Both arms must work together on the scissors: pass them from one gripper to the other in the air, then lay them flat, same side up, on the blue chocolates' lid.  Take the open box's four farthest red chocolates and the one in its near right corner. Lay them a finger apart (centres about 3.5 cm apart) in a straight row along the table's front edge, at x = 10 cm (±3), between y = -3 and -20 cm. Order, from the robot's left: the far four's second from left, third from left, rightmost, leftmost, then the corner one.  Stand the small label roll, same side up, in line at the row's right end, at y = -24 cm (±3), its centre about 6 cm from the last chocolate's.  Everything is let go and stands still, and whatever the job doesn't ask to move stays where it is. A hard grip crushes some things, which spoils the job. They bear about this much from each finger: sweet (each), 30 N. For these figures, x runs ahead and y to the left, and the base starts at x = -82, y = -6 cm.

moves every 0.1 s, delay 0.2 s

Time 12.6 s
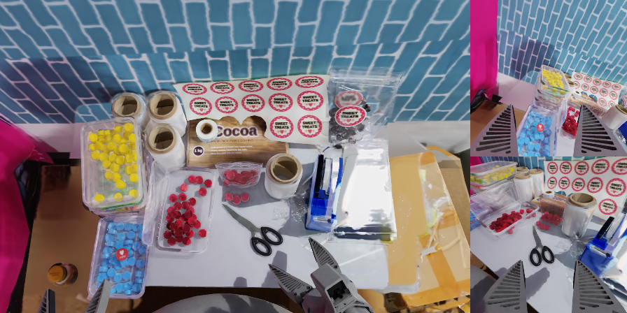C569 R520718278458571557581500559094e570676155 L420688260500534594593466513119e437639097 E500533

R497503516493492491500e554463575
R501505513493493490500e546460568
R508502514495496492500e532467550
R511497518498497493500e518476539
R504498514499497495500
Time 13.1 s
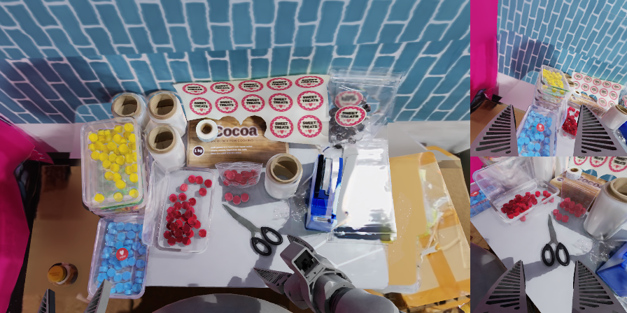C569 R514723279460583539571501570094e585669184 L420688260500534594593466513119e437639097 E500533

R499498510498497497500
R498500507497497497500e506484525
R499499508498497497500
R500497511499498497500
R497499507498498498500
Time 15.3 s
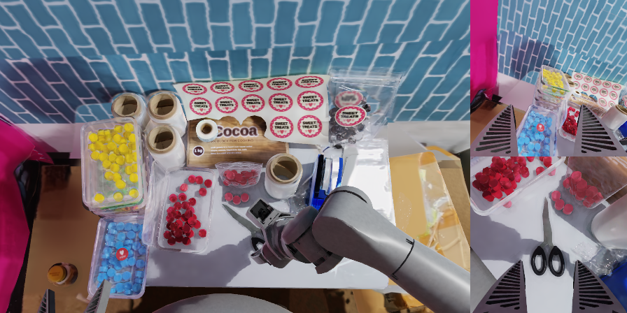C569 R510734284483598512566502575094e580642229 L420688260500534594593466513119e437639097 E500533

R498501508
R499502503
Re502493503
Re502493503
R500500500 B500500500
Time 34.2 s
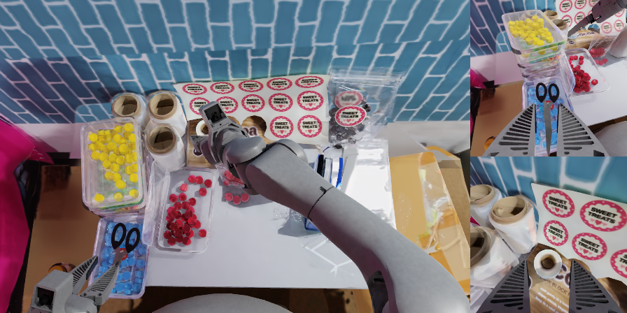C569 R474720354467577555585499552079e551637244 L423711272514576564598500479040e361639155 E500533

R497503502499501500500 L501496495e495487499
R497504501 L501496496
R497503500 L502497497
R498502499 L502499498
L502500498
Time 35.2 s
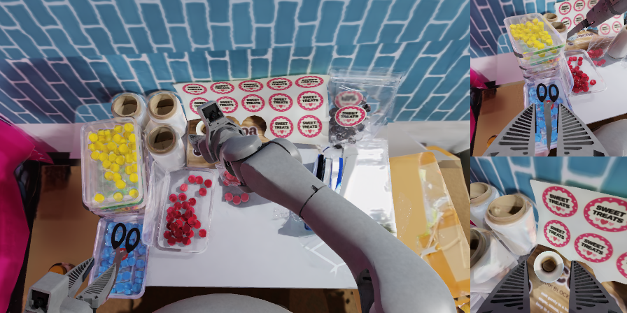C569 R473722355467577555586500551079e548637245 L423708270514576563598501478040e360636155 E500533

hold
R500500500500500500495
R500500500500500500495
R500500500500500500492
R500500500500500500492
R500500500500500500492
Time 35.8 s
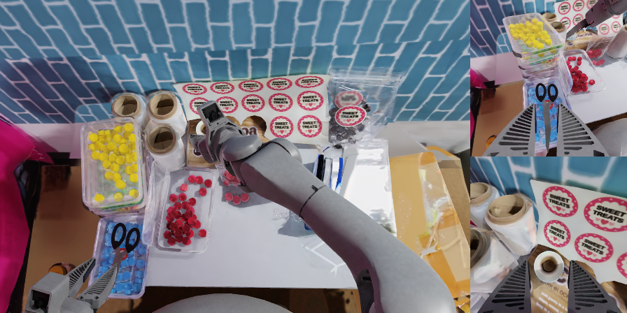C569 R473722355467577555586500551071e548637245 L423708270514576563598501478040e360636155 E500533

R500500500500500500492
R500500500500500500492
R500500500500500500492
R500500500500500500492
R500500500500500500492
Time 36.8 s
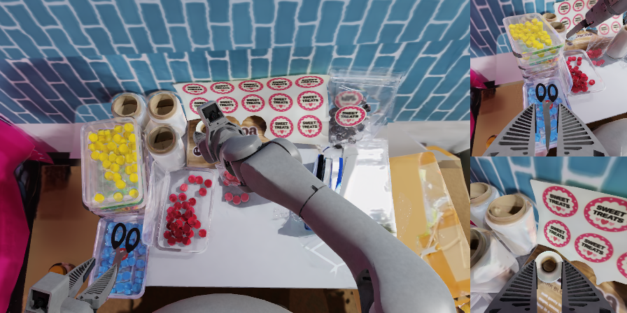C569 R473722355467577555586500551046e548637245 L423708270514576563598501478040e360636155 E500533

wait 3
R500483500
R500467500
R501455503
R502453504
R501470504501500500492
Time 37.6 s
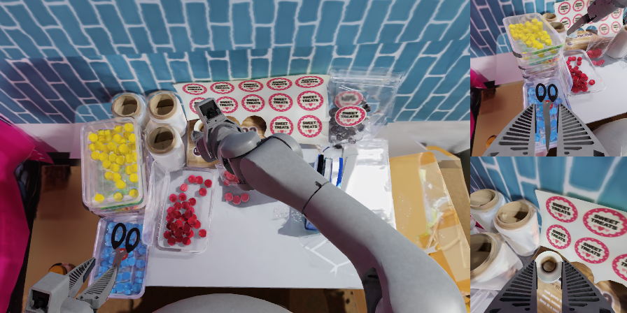C569 R472713353467578554586500552041e549634246 L423708270514576563598501478040e360636155 E500533

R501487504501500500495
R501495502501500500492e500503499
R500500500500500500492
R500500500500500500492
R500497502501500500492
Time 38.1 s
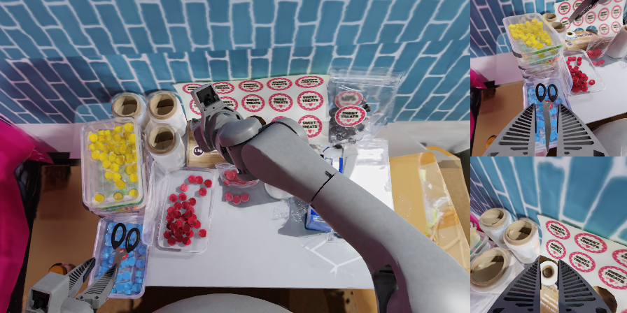C569 R472706354467577554585500552026e551631247 L423708270514576563598501478040e360636155 E500533

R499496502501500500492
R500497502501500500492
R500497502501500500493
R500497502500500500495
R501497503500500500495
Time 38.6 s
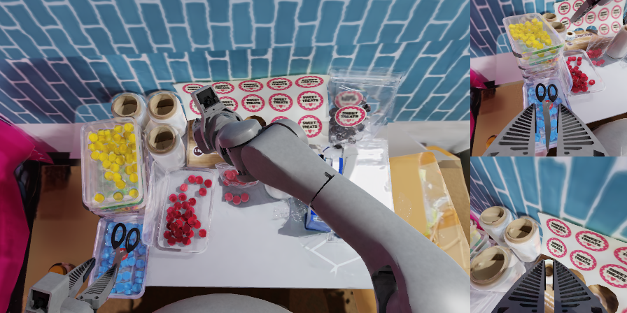C569 R472706354467577554585500552009e551631247 L423708270514576563598501478040e360636155 E500533

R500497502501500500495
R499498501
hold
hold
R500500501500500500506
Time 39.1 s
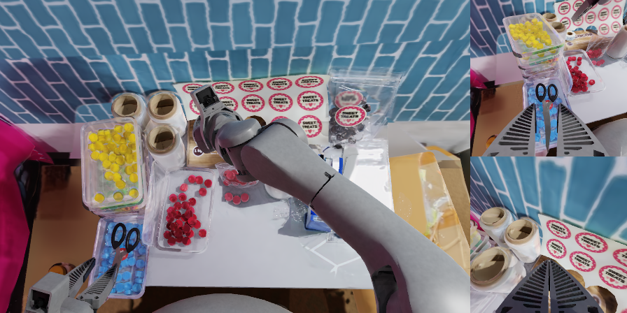C569 R472705354467577555585499552000e551631247 L423708270514576563598501478040e360636155 E500533

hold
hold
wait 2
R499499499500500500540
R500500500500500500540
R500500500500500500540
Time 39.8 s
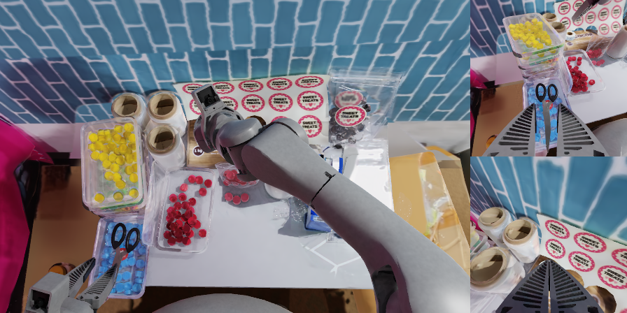C569 R473706355467577555585499552016e551631247 L423708270514576563598501478040e360636155 E500533

R500500500500500500540
R500500500500500500534
R500500500500500500517
R500500500500500500505
hold
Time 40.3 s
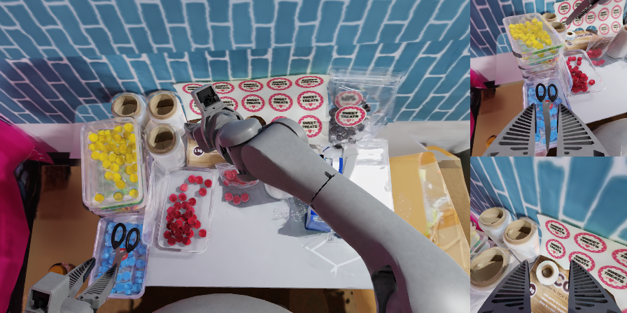C569 R472705355467577555585499552079e550632247 L423708270514576563598501478040e360636155 E500533

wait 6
R500511500500500500495
R499522500500500501495
R499519498499500500494
R499518497
R499518498
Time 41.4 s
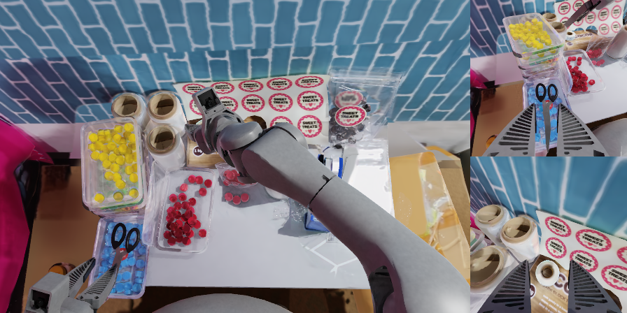C569 R472710355467577555585500552073e550633246 L423708270514576563598501478040e360636155 E500533

R500520498
R500512499
R499510499
R499511499
R500511498
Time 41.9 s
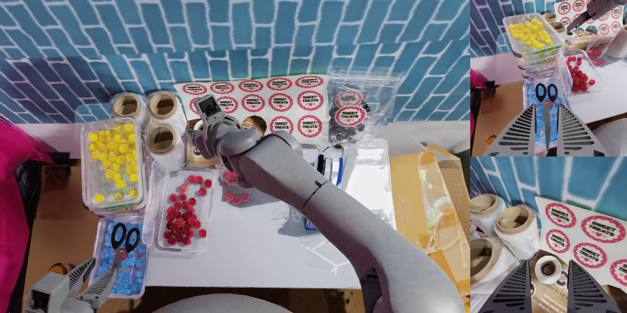C569 R472716355467577555585500552072e548636245 L423708270514576563598501478040e360636155 E500533

R500510498
R500509499
R500509499
R500508499
R500508499
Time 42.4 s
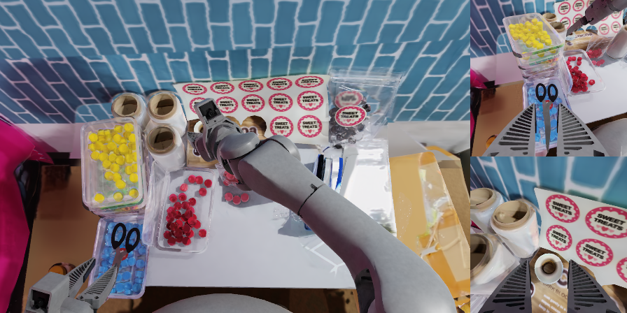C569 R471720355467577555585500552072e547637245 L423708270514576563598501478040e360636155 E500533

R500505499
R500503498
R501502498
R501502499
R502502500
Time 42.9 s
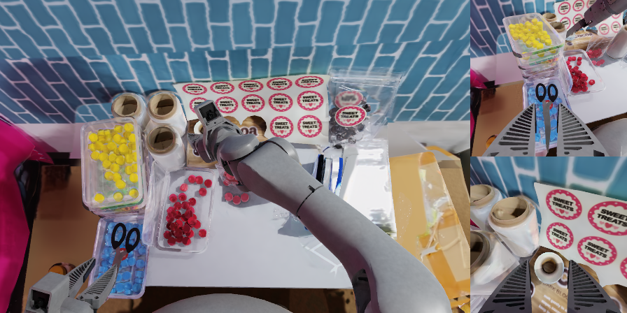C569 R471721355467577555585500552072e546638244 L423708270514576563598501478040e360636155 E500533

R501502499
R501502499
hold
hold
hold
hold
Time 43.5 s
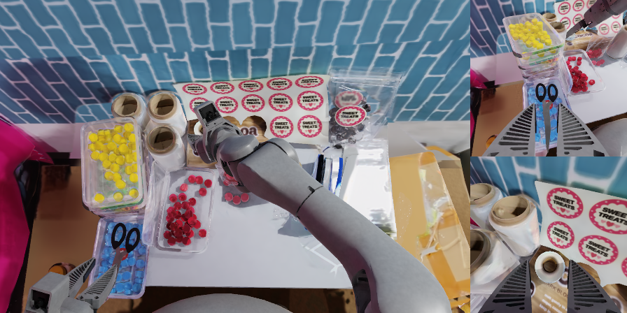C569 R471722354467577555585500552072e546638244 L423708270514576563598501478040e360636155 E500533

R500500500500500501495
R500500500500500501495
R500500500500500500492
R499500500500500500492
R500500500500500500492
R500500500500500500492
R500500500500500500492
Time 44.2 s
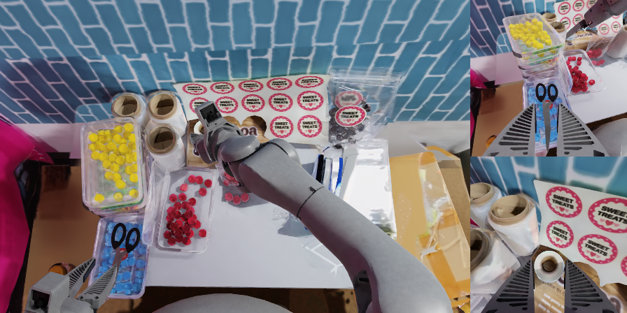C569 R472722355467577555585500552056e546638244 L423708270514576563598501478040e360636155 E500533

R500500500500500500492
R500500500500500500492
R500500500500500500492
R500500500500500500495
R500500500500500500495
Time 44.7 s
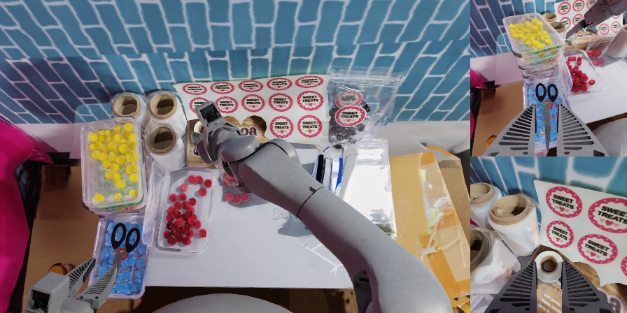C569 R472722355467577555585500552046e547638244 L423708270514576563598501478040e360636155 E500533

R500500500500500500506
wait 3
R500483500
R500467500
R501456503
R502455503
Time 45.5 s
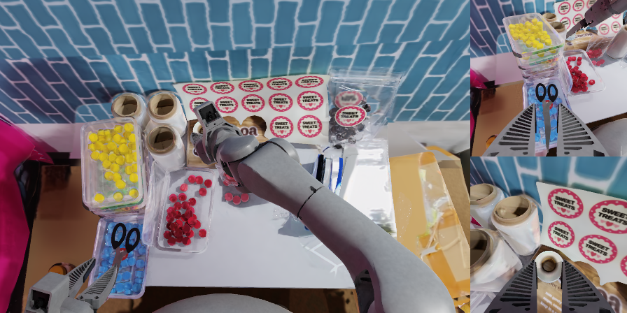C569 R471717354467577554585500552046e547637245 L423708270514576563598501478040e360636155 E500533

R501471503
R501488503
R501497501
R500497500
R500497500
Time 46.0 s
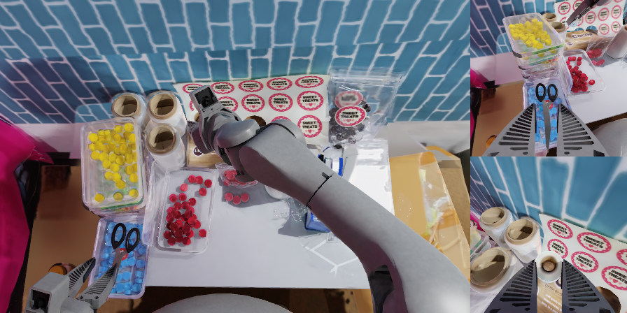C569 R471706354467577555585500552046e550632247 L423708270514576563598501478040e360636155 E500533

R501497501
R500498501
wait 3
R505490489 L500500500500500500493
R511482478500498500500 L500500500500500500493
R515482476 L500500500500500500486
R517492473500497500500 L506500501499505501490
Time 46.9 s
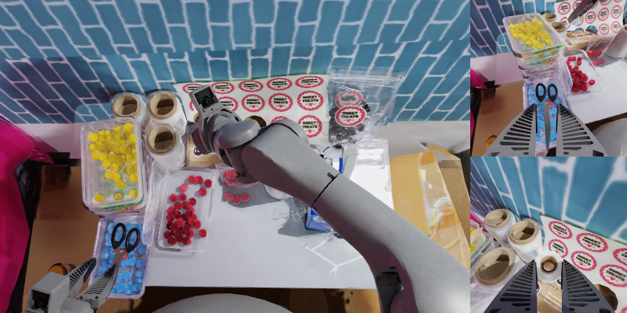C569 R472701350465577554585500553046e555631246 L423708270514576563598501478033e359635156 E500533

R514499468500496500500 L511499503498509502500
R516505465499496499500 L513499503497511502500e491474527
R511504477 L508498503498507502500e493477519
R511504477500498500500e518510487 L508498504498506502500
R511503469500496500500e523511483 L512498505498509502500
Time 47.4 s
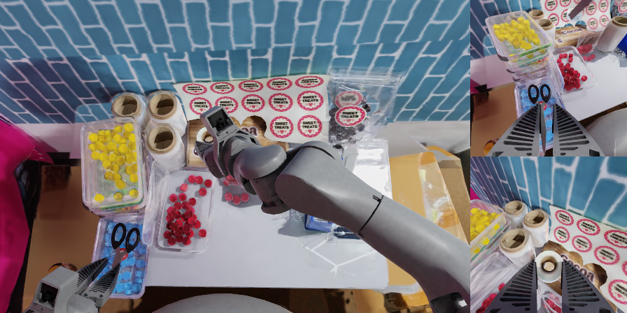C569 R479698337463577552581500558046e571632240 L427708271519579558594502466022e357629163 E500533

R515509462499495499500 L513496507498510502500
R512506476 L507496505499506502500
R513505478500498500500 L507496506499507502500
R514505471500496500500 L512498504497509502500e501490524
R517506466499496500500 L511494509498510503500e502490527
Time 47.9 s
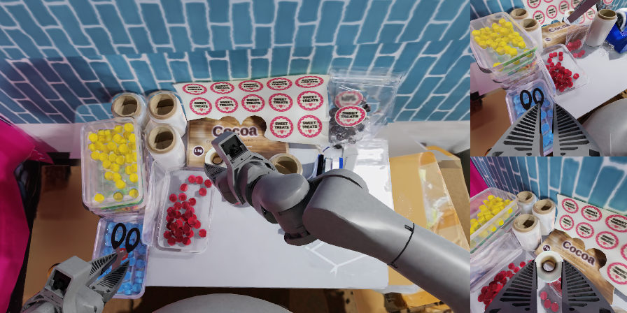C569 R483699323459577550577500563046e581634233 L433708272525582551588502453022e356620174 E500533

R513504479 L507489512501507502500
R515507481500497500500 L505489512501506502500
R518509475500495500500 L510497506498509502500e503501523
R524511472500495500500e524503470 L510490514500510503500e504510527
R516507482500497500500e515504479 L508487515502506501500
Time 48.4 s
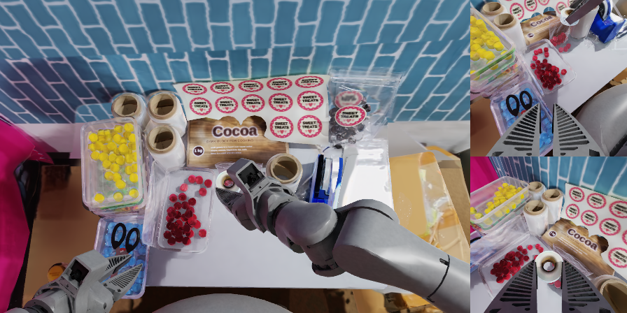C569 R491701309456577546572500569046e591633224 L439710272530586541580501440022e357617185 E500533

R519515480498496499500 L508488515501506501500
R523515478499495500500 L510498508498509502500
R529515476500495500500 L513493512499511502500
R519511483500497500500 L510493509500507501500e504494519
R519512483499497500500 L510495509500506501500e504489519
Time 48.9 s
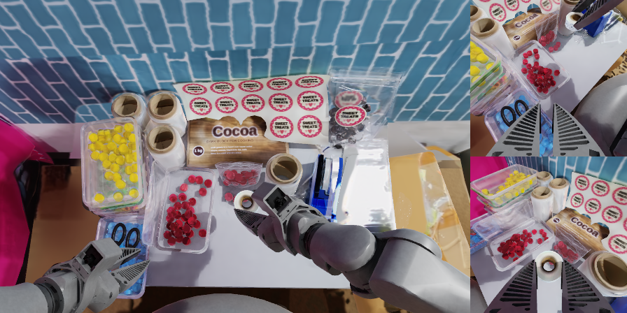C569 R501705300452576543566500575046e600632212 L444708275533588534570501429022e359621196 E500533

R522513479500495500500 L508494513500508502500
R528516475499495500500 L511495512499510502500
R519512482499497500500 L509495509499507501500
R519512483499497500500 L509496513500505503500
R522513478500495500500 L513503512499506506500e516478539
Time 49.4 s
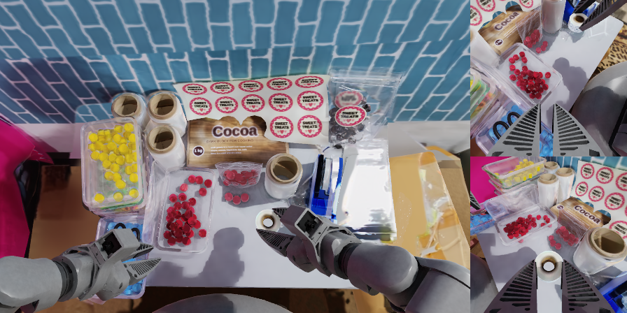C569 R512710292449577539561500579046e607628199 L449708278535590526560500420022e363619209 E500533

R527516475500495500500 L516496519500507507500
R518512482499497500500 L514487522503505504500
R520527469496496500500e501518468 L514494517501505504500
R526539456495494500500e501515460 L514506511498507507500e527480535
R532542452495493500500e500513454 L517503518499508508500
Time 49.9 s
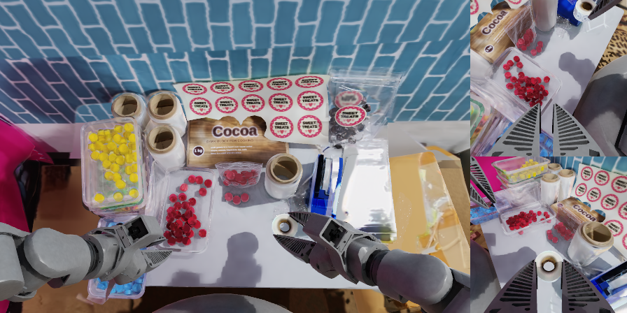C569 R520709289446575539555497583046e610628189 L454713280527594518551501414022e371611224 E500533

R528538455495494500500e499513460 L514496518501505504500
R526543456494494500500e497517463 L515502515500506505500
R522547459494496500500e495521467 L514512512498507508500e538484529
R515545465494498500500e494522474 L517508513498507507500
R504526479496499501500 L514499514501505503500
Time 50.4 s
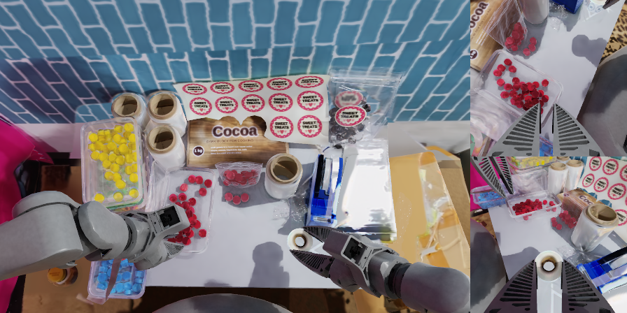C569 R530719279444576533549497587046e609634179 L460718285517598510541503409022e385604237 E500533

R499512494 L512501509500504502500
R499511498e492521493 L510505507499504503500e527481512
R499509499e490525492 L511504508500504503500e529478512
R498507500 L513496512501503502500
R499506500 L511498507500503502500
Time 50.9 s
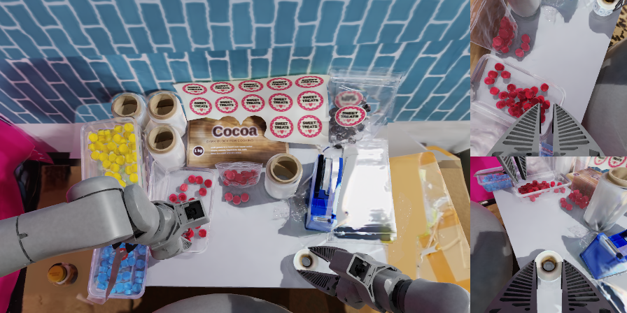C569 R531728274444577530548500588046e607642172 L464721289510599508534504406022e398598245 E500533

R500507499e492515495 L508502504500503502500
R500506499e491518494 L507503504500503502500e520485504
R499505500 L507503504e522482504
R499506500 L511496508501502500500
R500504499 L508497506
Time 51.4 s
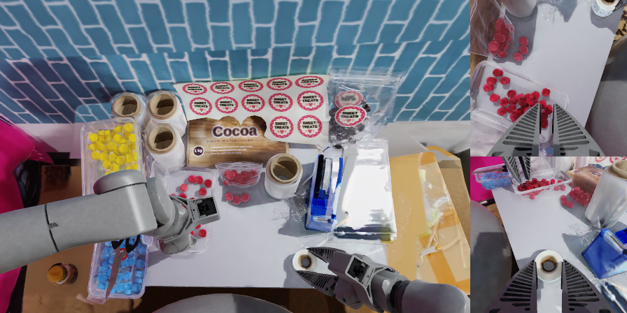C569 R532731274444577531548500588046e604649170 L466723290507600506530504405022e407593248 E500533

R500502499 L504500502
Re497504498 L501500502
L501500501
L502500501
R500502498 L502500501
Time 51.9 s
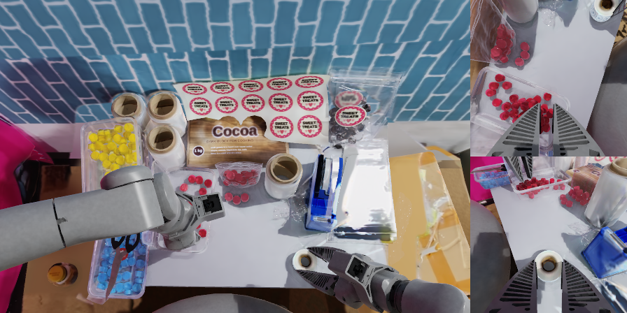C569 R531731274443577531548500588046e603650170 L468722292507600506530504405022e410590249 E500533

R500502499
hold
hold
hold
hold
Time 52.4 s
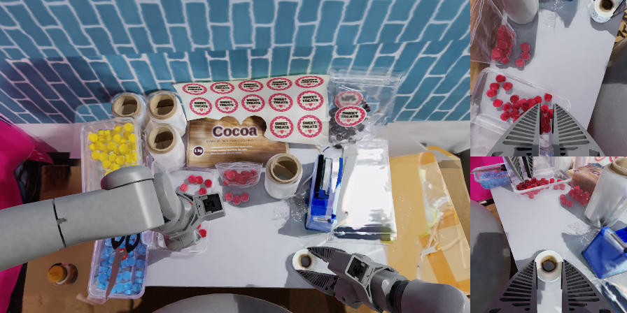C569 R532732274443577530548500588046e603651170 L468722292507600507529504405022e410590249 E500533

hold
hold
hold
R500499500500500500527
R500499500500500500527
R500499500500500500516
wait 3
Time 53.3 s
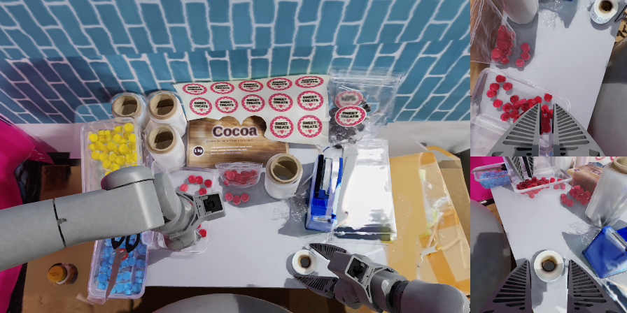C569 R532732274444577530548501588071e603650170 L468722292507600507529504405022e410591249 E500533

hold
R500485500 L501504500499498499500
R500470500 L501509499499496497500
R499478497 L501509498499496497500
R502481498e499501502 L500508497498496497500e499497499
R507473504499500499500e499501507 L501508498498496497500e501495500
R506477506 L501503504500497498500
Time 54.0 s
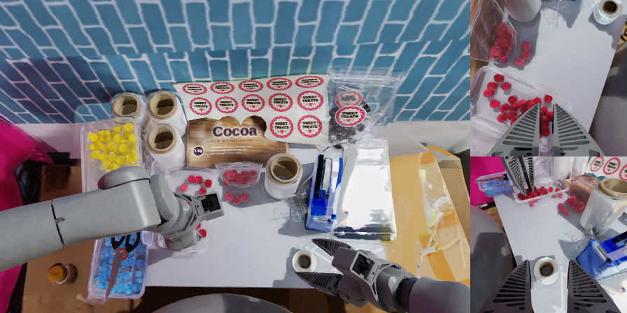C569 R532721275444577530548500588071e604647172 L468726290510599505534501406022e409593249 E500533

R510480512499500497500 L501503501
R515478517498500496500 L499505499
R518476522499500496500e501494527 L499506498
R519476523499500496500e499497527 L499506499e505496501
R519475525499501496500 L499506499e506495501
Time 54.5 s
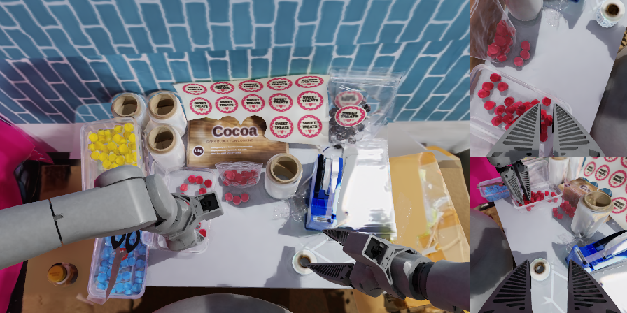C569 R538710280448581527548501588071e605644179 L469728292512599506535501407022e410592249 E500533

R519475525500501496500 L502501503
R514481519
R511485515501500498500e497501514 L499502499
R511489511499500498500e496502515 L499503499
R507488512 L499503499
